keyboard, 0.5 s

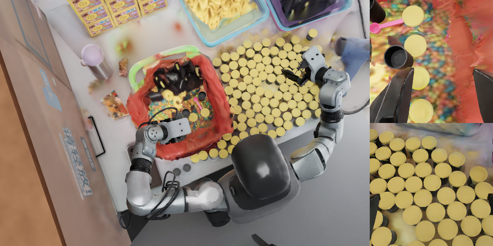R 346 1155 358, -56 62 55, 74 8 67, 82. L -9 1202 150, 60 77 21, 25 7 -97, 45. Camera 1325, 0 99 14, 100 0 0

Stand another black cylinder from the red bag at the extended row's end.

L> d6 f5 w47 k7 q12 j9
